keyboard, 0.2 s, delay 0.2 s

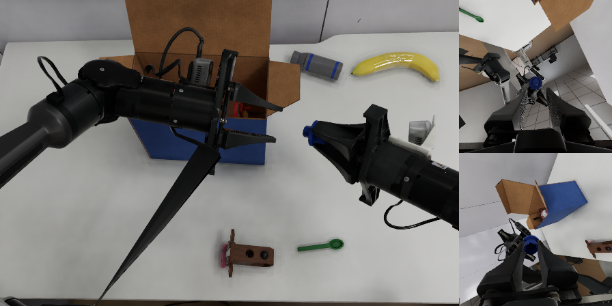R 100 538 252, -74 32 60, 13 93 -33, 23. L 25 532 273, 96 26 -10, 22 -49 84, 35. Camera 851, -5 92 40, 100 5 0

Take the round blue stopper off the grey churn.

R> x5 L> d10 f4 s1 e1
